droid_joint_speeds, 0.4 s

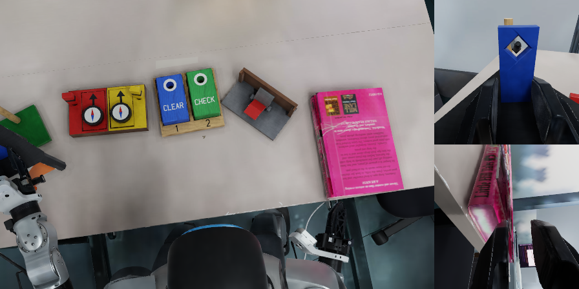R joints 53 -38 22 -29 -43 26 -55, 121 -262 48, 95 -32 -3, -1 -14 99, 18. L joints 15 39 38 -26 -50 18 11, 273 382 179, 93 37 3, 37 -93 1, 26. Camera 81 0 921, 22 -2 -97, -10 -100 0

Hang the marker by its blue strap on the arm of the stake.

[0.01, 0.00, 0.00, -0.01, 0.00, 0.00, 0.00, 0.76, -0.13, 0.05, -0.06, 0.16, 0.04, -0.02, -0.03, 0.86]
